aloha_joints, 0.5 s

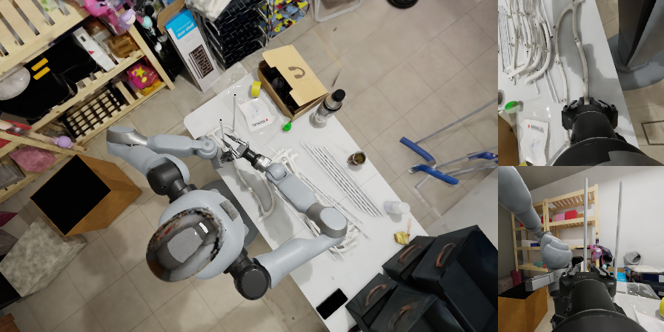R joints -170 -78 85 92 74 37 -18, 256 277 264, -26 97 5, 97 26 -4, 27. L joints 106 -34 -20 -130 42 20 53, 229 209 16, 26 -25 -93, -91 26 -33, 14. Camera 166 -11 1401, 8 10 -99, 77 -64 0
[1.844, -0.602, -0.353, -2.276, 0.725, 0.343, 0.917, 0.14, -2.973, -1.369, 1.488, 1.601, 1.295, 0.646, -0.307, 0.26]

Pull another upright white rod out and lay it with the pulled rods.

[1.847, -0.602, -0.349, -2.268, 0.724, 0.344, 0.921, 0.00, -2.972, -1.383, 1.495, 1.605, 1.291, 0.638, -0.281, 0.00]
